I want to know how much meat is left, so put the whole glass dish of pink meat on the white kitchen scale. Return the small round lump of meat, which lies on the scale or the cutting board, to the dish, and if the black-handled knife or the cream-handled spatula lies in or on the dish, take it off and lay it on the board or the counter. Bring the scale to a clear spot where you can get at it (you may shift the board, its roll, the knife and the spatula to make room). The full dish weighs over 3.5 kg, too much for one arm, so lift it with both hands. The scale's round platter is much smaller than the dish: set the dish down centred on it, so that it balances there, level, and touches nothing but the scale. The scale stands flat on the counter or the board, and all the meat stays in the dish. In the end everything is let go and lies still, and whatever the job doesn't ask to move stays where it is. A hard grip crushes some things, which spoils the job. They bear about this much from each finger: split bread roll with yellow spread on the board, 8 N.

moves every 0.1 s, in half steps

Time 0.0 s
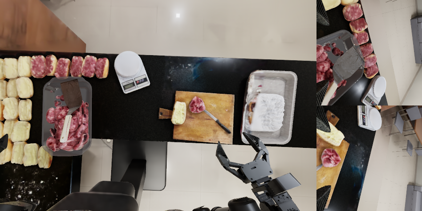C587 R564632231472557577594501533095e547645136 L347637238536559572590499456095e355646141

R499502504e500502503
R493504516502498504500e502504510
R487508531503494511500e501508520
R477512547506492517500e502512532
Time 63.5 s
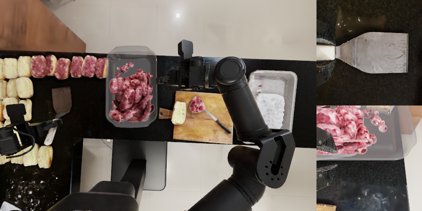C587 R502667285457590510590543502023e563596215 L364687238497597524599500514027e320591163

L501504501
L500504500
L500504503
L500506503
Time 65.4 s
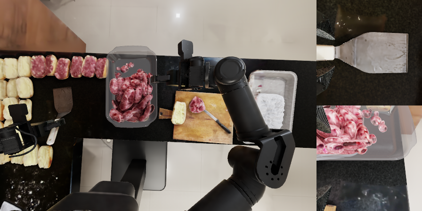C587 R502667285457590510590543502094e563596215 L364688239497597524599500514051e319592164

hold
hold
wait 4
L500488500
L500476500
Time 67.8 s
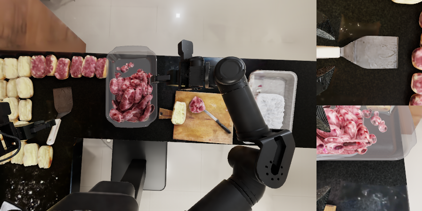C587 R502667285457590510590543502095e563596215 L364672239497597524599500514051e320590161

L497488500
L497490500
L497492500
L500492500
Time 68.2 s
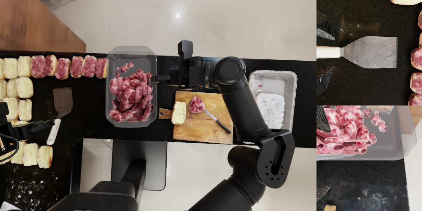C587 R502667285457590510590543502095e563596215 L364670238497597524599500514051e320590160

L500492500
L500492500
L497492500
L497492500
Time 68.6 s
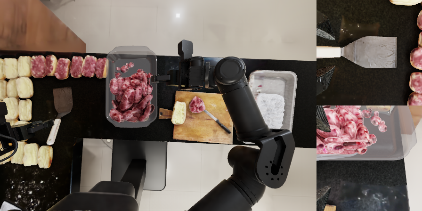C587 R502667285457590510590543502095e563596215 L364669238497597524599500514051e320590160

L499494501
L499494501
L499492501
L499492501
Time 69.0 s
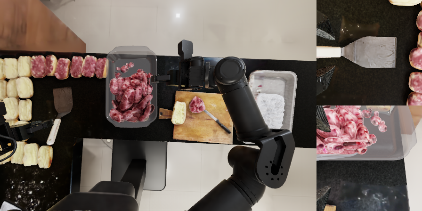C587 R502667285457590510590543502095e563596215 L364668239497597524599500514051e320590160

L497492500
L499494499
L497494500
L499496501
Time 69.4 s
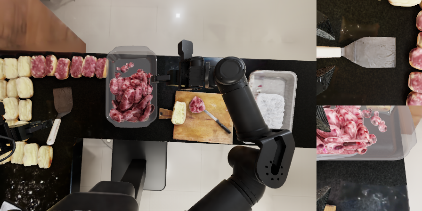C587 R502667285457590510590543502095e563596215 L364667238497597524599500514051e320590160

hold
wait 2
R506502497501498499500e503500497
R520510491504496496500e511498488
R538520483507494490500e521498478
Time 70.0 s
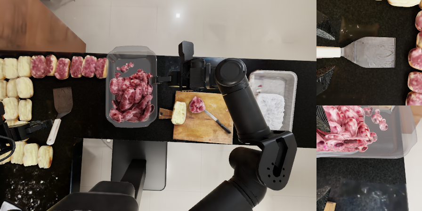C587 R505668284459591511591540504095e564596213 L364667239497597524599500514051e320590160

R557530472508490486500e527496468
R570536461509486484500e533496459
R584540452509484481500e537494449
R592540446508482480500e537492444
